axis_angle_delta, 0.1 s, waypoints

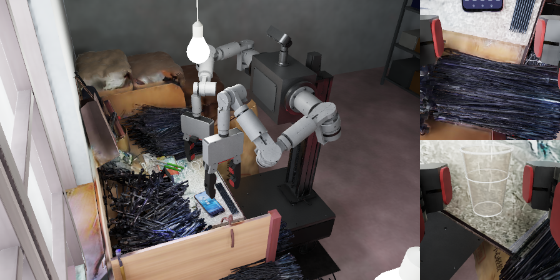R 418 -67 42, -2 -1 -100, 60 -80 0, 90. L 435 318 167, 0 3 -100, -99 -14 0, 106. Camera 922 1469 1288, -29 -77 -56, -94 35 0

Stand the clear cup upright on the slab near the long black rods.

right position: 0.1 0.0 -0.6; rotation: 0.08 -0.91 0.40 0.5; gripper: 9.3
left position: 0.0 0.0 0.0; rotation: -0.88 0.29 0.38 0.3
